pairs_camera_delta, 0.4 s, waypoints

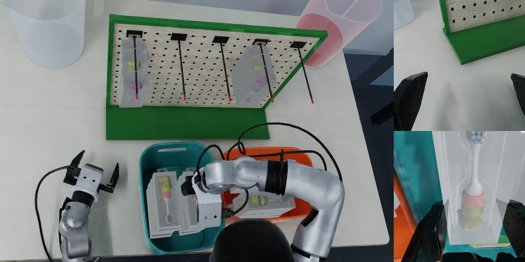R -2 134 876, -25 31 92, -96 3 -27, 48. L -239 73 943, 17 -74 65, 91 37 17, 82. Camera 978, 23 -40 -89

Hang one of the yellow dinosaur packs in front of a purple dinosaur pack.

R: position x=+48 y=-65 z=-63 rotation rx=+20.8 ry=-4.0 rz=-0.3 grip=-41 | L: position x=+0 y=+0 z=+0
